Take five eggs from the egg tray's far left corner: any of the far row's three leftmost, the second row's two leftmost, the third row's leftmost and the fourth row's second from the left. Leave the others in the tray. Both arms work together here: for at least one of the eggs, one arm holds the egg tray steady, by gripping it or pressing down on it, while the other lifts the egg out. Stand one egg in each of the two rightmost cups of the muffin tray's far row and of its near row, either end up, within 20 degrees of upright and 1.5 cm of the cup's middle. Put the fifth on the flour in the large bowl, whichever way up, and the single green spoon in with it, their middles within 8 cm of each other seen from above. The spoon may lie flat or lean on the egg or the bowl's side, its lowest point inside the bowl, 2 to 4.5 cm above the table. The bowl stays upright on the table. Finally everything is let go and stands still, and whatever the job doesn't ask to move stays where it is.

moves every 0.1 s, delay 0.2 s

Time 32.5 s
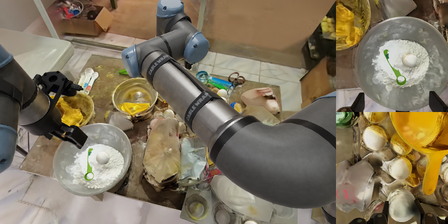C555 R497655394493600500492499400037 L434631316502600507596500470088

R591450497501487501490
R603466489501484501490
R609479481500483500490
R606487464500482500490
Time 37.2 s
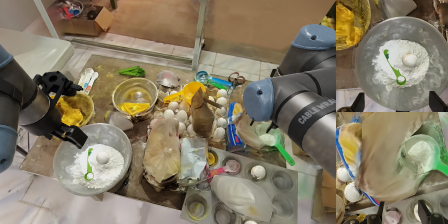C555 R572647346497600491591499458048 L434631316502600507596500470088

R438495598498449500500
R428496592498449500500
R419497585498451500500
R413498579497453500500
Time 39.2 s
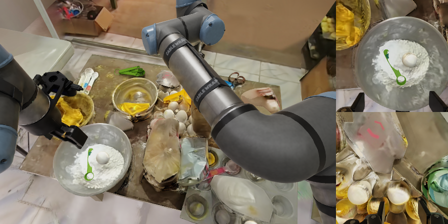C555 R520663403508599488581500559048 L434631316502600507596500470088

hold
R499506501500501500500
R498511501
R498517501500503500500
R498521501500504500500
R498522500500503500500
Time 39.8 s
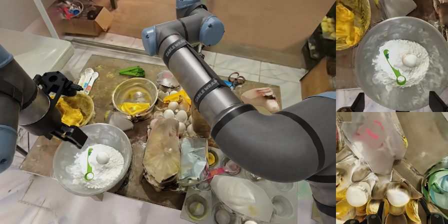C555 R520665403508599488581500558048 L434631316502600507596500470088

R498521500
R499518500
R499515500
R499511500
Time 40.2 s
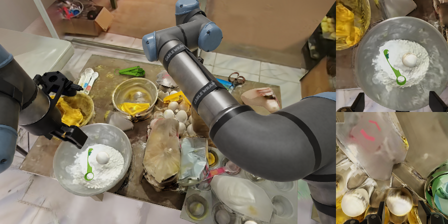C555 R520670403508599488582500557048 L434631316502600507596500470088

R499508500
R499505500500501500460
R499503500500501500460
R499501500500501500460
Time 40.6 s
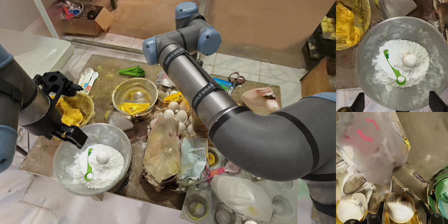C555 R520672403508599488583500556048 L434631316502600507596500470088

hold
R500500500500500500460
R500500500500500501463
R500500500500500501463
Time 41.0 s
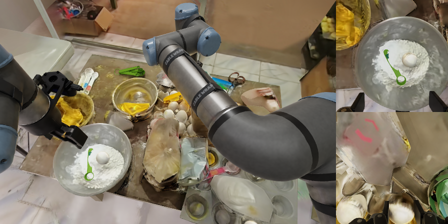C555 R520673403508599488583500556037 L434631316502600507596500470088

R500497500500500501463
R500494499
R500486499
R500477499
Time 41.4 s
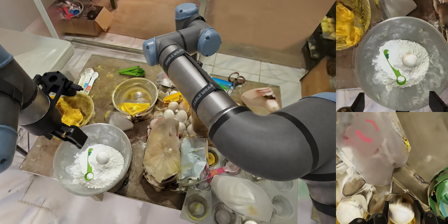C555 R520673403508599488583500556037 L434631316502600507596500470088

R500462500
R500448501
R503430500500501500490
R507415498500502500490
R519415493500503500490
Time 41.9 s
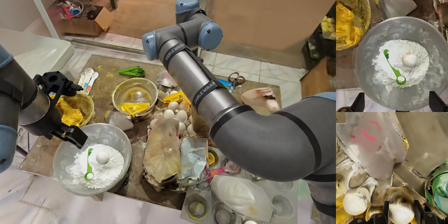C555 R520664403508599488583500556037 L434631316502600507596500470088

R531419488501504500490
R550440478501505500490
R566458470501505500490
R576476453500506500490
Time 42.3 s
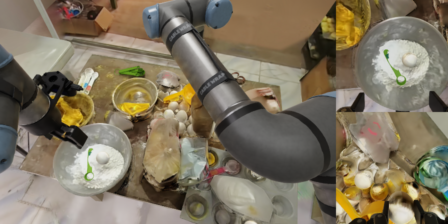C555 R524647402508599487584500555037 L434631316502600507596500470088

R581489439500507500490
R580495424500507500490
R577499413500508500490
R572500405501508500490
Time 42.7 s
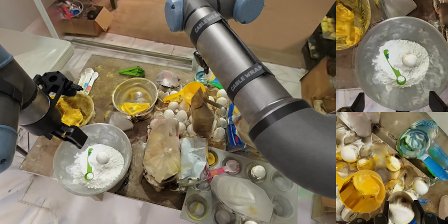C555 R543640390507599487587500550037 L434631316502600507596500470088

R568501400501509501490
R564501397501509501490
R561502395501509501490
R559503394500509500490
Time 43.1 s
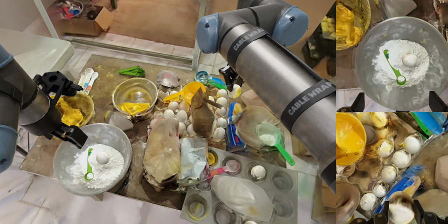C555 R561640368507599487590500544037 L434631316502600507596500470088

R557504393500509500490
R556508394500509500490
R555511394500508500490
R553520397500507500490
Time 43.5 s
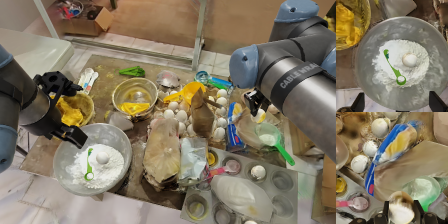C555 R575641343505599486593500537037 L434631316502600507596500470088

R552527400500507500490
R543539416501506500490
R536549431501505500490
R524557454501503500490
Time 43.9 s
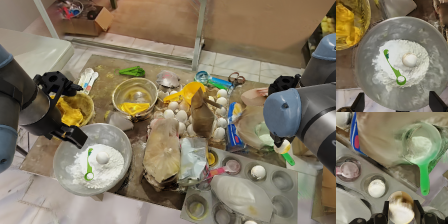C555 R589647319505599486595500532037 L434631316502600507596500470088

R515562471
R508555484
R504547492
R502537496
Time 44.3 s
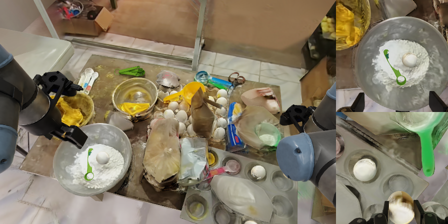C555 R594660308504599486596500529037 L434631316502600507596500470088

R501529498
R501522499
R500517500
R500513500500501500514
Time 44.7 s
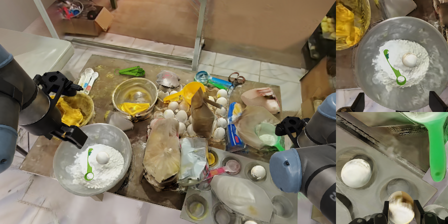C555 R595669307504599486596500529037 L434631316502600507596500470088

R500509500500501500512
R500505500500501500512
R500503501500500500512
R500501501500500501512
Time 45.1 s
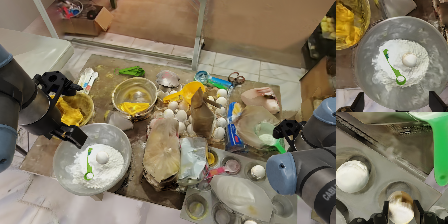C555 R595672307504599486596500529037 L434631316502600507596500470088

hold
hold
hold
hold
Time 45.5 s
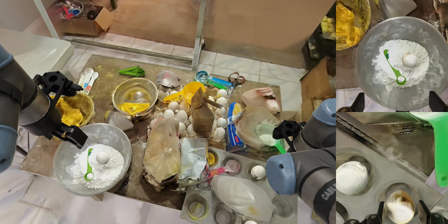C555 R595673307504599486596500529048 L434631316502600507596500470088

hold
hold
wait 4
R500493499
R500486499
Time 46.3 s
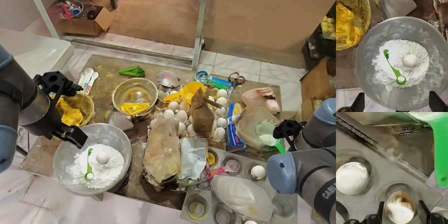C555 R595673307503599486596501529048 L434631316502600507596500470088

R499469502
R498455504
R491448521500499499500
R485445538
R475454562500497499500
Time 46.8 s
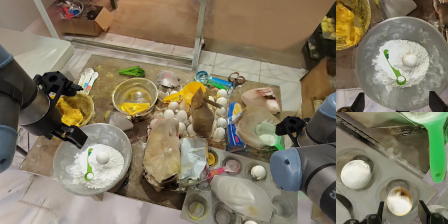C555 R594667308503599486596501529048 L434631316502600507596500470088

R467463582500496500500
R460475596500495500500
R456483605500494500500
R454489609500494500500
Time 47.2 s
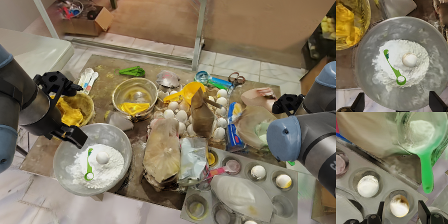C555 R588654324504599487595500531048 L434631316502600507596500470088

R453492611500493500500
R450493611500493500500
R448494610500493500500
R438493603500492500500
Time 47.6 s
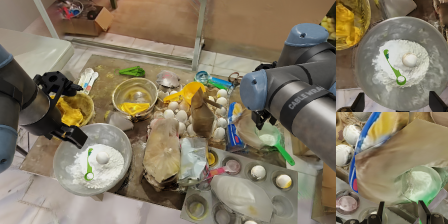C555 R578651346505599487593500536048 L434631316502600507596500470088

R429493597499492500500
R415492581499492500500
R404492568499493500500
R394492552500493500500
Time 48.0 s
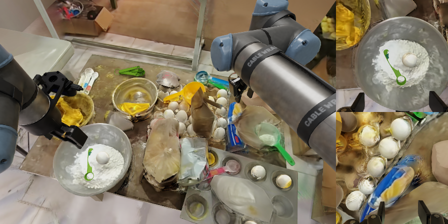C555 R564649372506599487591500541048 L434631316502600507596500470088

R387491541500494500500
R384495532500494500500
R383498527500494500500
R396510522500495500500
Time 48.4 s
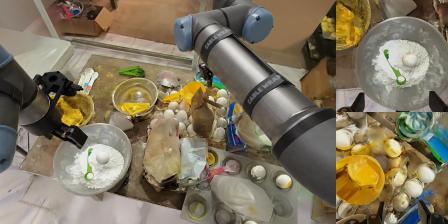C555 R536646387506599487588500547048 L434631316502600507596500470088

R410520518500496500500
R436534512
R458544507
R476544503
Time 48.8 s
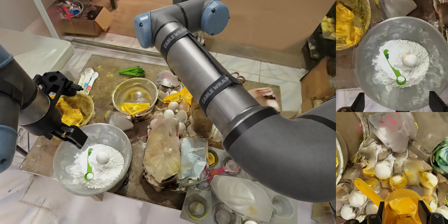C555 R514648392507599488586500550048 L434631316502600507596500470088

R487542502
R493534500
R497527500
R498518499
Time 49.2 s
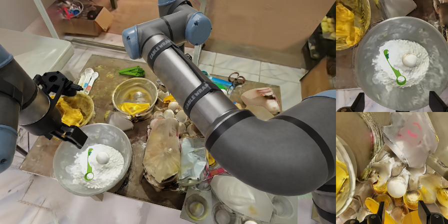C555 R506658393507599488586500551048 L434631316502600507596500470088

R499512499
R499507499
R499505499
R499504499
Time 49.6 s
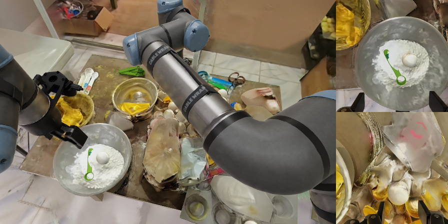C555 R506662393507599488586500551048 L434631316502600507596500470088

R499503499
R500503499
R500503499
R500502499
R500502499
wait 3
R500506500500503500500
R500512500500506500500
R500518500500510500500
R500523500499513500500
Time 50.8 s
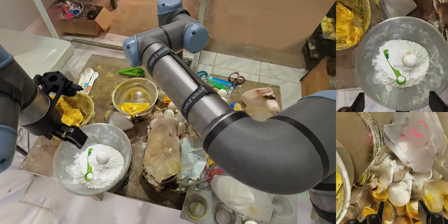C555 R505663393507599488586500550048 L434631316502600507596500470088

R501523500499512500500
R501523501499509500500
R501519501500506500500
R501517501500503499500
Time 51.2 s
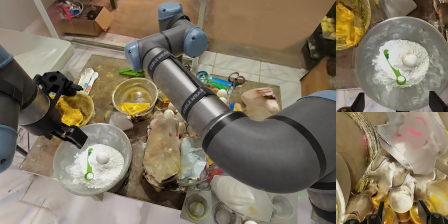C555 R505668393506599487591501542048 L434631316502600507596500470088

R501512500
R501509500
R501506500500501500460
R501504500500500500460
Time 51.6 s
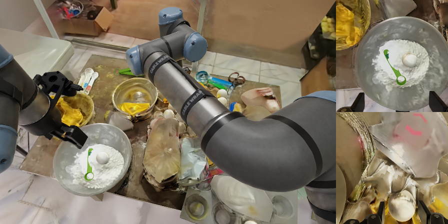C555 R505672393506599487592500539048 L434631316502600507596500470088

R501503500500500500460
hold
R501501500500500500460
R501501500500500500464
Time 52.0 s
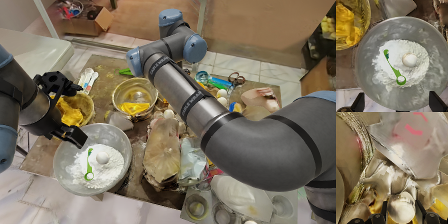C555 R505673393506599487592500539035 L434631316502600507596500470088

R501501500500500500464
R501498500500500500464
R501495500
R501486500
R501477500
R500459501
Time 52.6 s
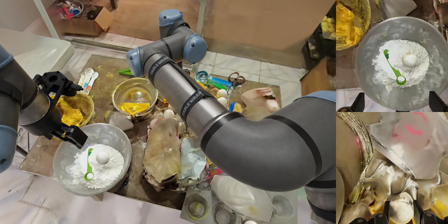C555 R505673393506599486592500539035 L434631316502600507596500470088

R500444501
R502423499
R503406496
R508398488500501500490
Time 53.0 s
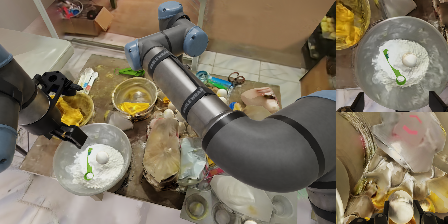C555 R505663393506599486592500539035 L434631316502600507596500470088

R512394481
R519401469
R525408460500502500490
R533422447
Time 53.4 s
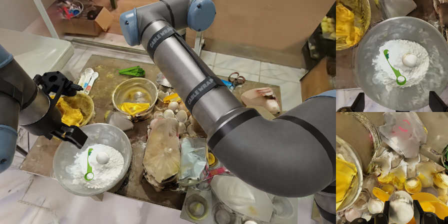C555 R507639390506599486592500539035 L434631316502600507596500470088

R538434437
R546451424500502500490
R551463414501502500490
R556479406501503500490
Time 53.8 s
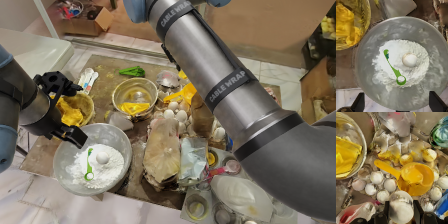C555 R515621377506599486593500538035 L434631316502600507596500470088

R560491400501503500490
R562504396500503500490
R563513394
R563521394500503500490
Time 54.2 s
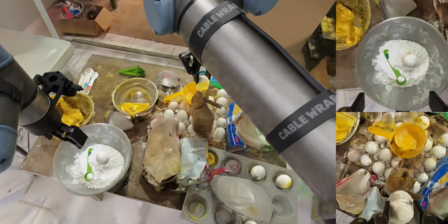C555 R528616355505599486593500536035 L434631316502600507596500470088

R563526394
R562531395501503500490
R562534396
R561537397500503500490
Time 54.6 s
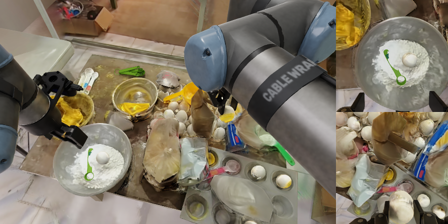C555 R542620333505599486594500534035 L434631316502600507596500470088

R561539398
R561542398500503500490
R560544399
R559549401
